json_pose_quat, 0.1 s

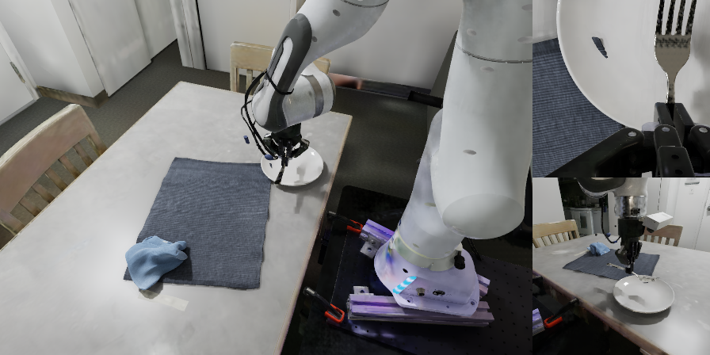R 358 -220 82, -1 0 -100, -100 -6 1, 8. Camera 172 454 741, 24 -65 -72, -94 -34 0
{"arm": {"position": [0.358, -0.220, 0.082], "rotation": [0.004, 0.729, -0.685, -0.001], "gripper": 0.008}}

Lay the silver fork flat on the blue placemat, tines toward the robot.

{"arm": {"position": [0.360, -0.221, 0.083], "rotation": [0.003, 0.729, -0.685, -0.001], "gripper": 0.000}}
